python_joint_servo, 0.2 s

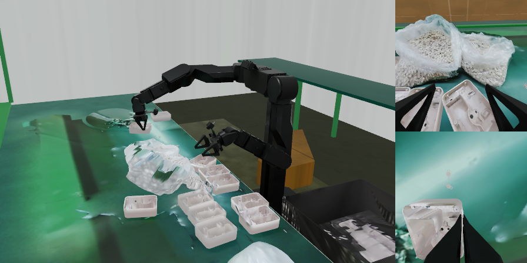R joints -89 17 125 -33 46 31 -75, 612 -262 69, -13 8 -99, 38 92 3, 2. L joints 3 -6 1 119 5 0 -54, 445 227 103, 93 0 -37, -1 -100 -3, 99. Camera 998 1680 765, -33 -88 -34, -94 35 0
right.servo_j([-1.546, 0.292, 2.179, -0.584, 0.798, 0.547, -1.302])
right.gripper.move(0.002)
left.servo_j([0.047, -0.104, 0.024, 2.083, 0.081, 0.008, -0.940])
left.gripper.move(0.099)

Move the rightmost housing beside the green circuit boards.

right.servo_j([-1.530, 0.309, 2.204, -0.579, 0.859, 0.370, -1.331])
right.gripper.move(0.000)
